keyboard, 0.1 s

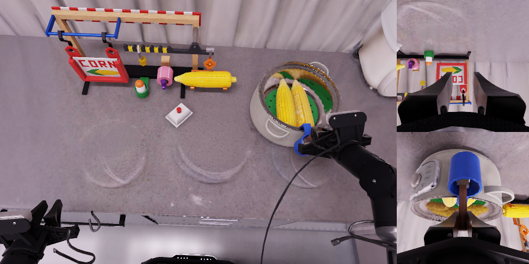R 317 587 261, -9 69 72, -99 2 -15, 11. L -321 599 77, -6 57 82, -100 -1 -7, 26. Camera 772, 2 91 40, 100 -2 0

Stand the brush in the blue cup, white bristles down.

R> z21
